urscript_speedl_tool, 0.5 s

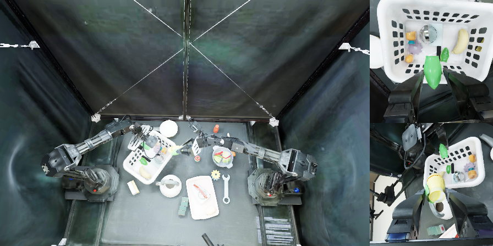R -11 966 349, -87 49 2, 36 62 69, 35. L -202 1076 409, 20 97 -11, -47 -1 -88, 33. Camera 1248, 1 89 45, 100 -1 0

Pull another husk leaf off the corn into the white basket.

speedl(in_tool([0.000, 0.001, 0.000, 0.01, -0.01, 0.86]), a=5) # right
rq_move(255) # right
speedl(in_tool([-0.032, -0.005, 0.120, 0.01, -0.26, 0.15]), a=5) # left
rq_move(140) # left
